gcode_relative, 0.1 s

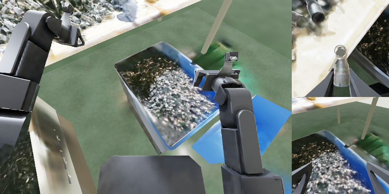R 557 -220 -7, 93 3 -38, 2 -100 -3, 99. L 703 310 14, 54 -16 -83, -28 -96 0, 24. Base. Camera 220 24 381, 50 0 -87, 0 -100 -1

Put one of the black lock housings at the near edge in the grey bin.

T1 G91 G1 X0.0 Y0.0 Z0.0 A0.0 B0.0 C0.0 S99.8
T2 G91 G1 X-0.2 Y0.9 Z0.0 A0.2 B0.1 C0.2 S0.0
